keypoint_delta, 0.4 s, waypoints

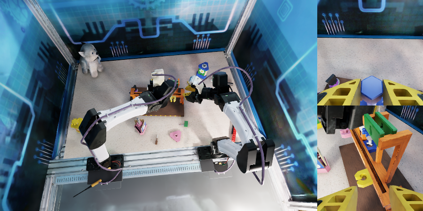R 125 750 471, -82 44 37, 40 -2 91, 31. L -24 731 534, -11 37 92, 99 0 12, 20. Camera 982, -2 89 47, 100 2 0

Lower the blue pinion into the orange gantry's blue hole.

R500500500498500496502500504 L500510500481500497520500502
